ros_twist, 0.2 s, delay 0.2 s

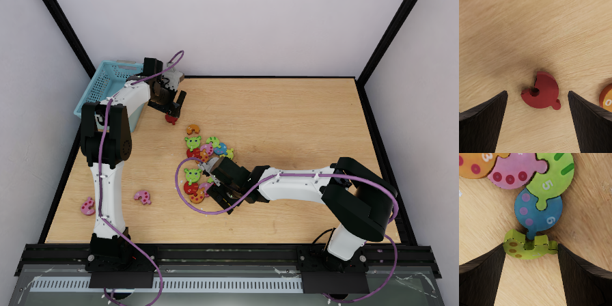R 187 -6 25, 30 37 -88, 78 -62 0, 60. L 541 226 42, 48 -23 -85, -46 -89 -2, 73. Camera -119 -3 849, 50 0 -86, 0 -100 0

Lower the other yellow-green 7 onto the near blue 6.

right_twist: {linear: {x: 0.000, y: 0.000, z: -0.002}, angular: {x: 0.00, y: 0.00, z: 0.00}}
right_gripper: {position: 0.048}
left_twist: {linear: {x: -0.003, y: -0.003, z: -0.008}, angular: {x: 0.01, y: 0.04, z: 0.00}}
left_gripper: {position: 0.073}
